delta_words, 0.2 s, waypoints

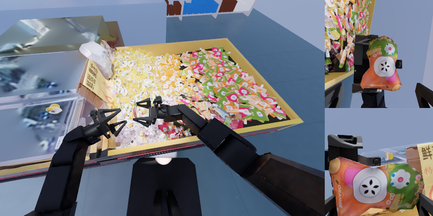R -119 426 228, -97 -23 -5, -8 15 99, 87. L -175 408 190, 80 9 59, -2 -99 16, 86. Base. Camera 747, 1 87 50, 100 -1 0

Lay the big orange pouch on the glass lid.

R right 0 tipaway 0 close 6 L right 10 away 7 tipaway 0 open 2 B500500500
